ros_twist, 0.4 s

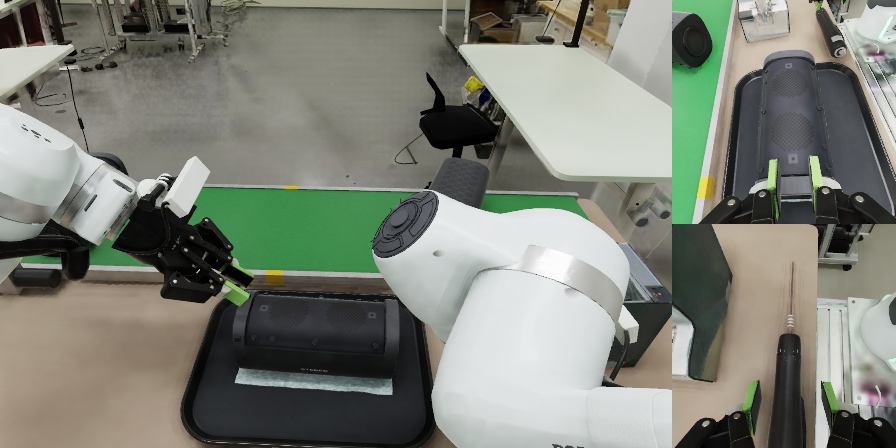R 231 -269 85, 0 -61 -79, -100 -8 6, 60. L 367 121 143, -7 -77 -64, -100 8 0, 30. Camera -51 -4 576, 79 -1 -62, 0 -100 1

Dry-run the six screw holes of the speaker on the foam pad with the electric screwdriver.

right_twist: {linear: {x: -0.001, y: -0.009, z: -0.012}, angular: {x: -0.07, y: -0.13, z: -0.20}}
right_gripper: {position: 0.060}
left_twist: {linear: {x: -0.001, y: 0.000, z: 0.000}, angular: {x: 0.00, y: 0.00, z: 0.00}}
left_gripper: {position: 0.030}
